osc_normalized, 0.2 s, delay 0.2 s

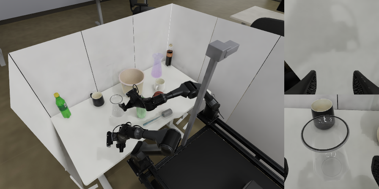R 318 193 209, 82 24 -51, 24 -97 -7, 100. L 140 355 100, 33 8 -94, 83 -50 25, 42. Camera -351 527 1049, 57 -39 -72, -57 -82 0

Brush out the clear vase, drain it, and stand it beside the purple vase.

[-0.004, 0.015, -0.011, 0.010, -0.013, -0.006, -1.00, 0.002, 0.003, -0.004, 0.000, 0.000, 0.000, 0.17]
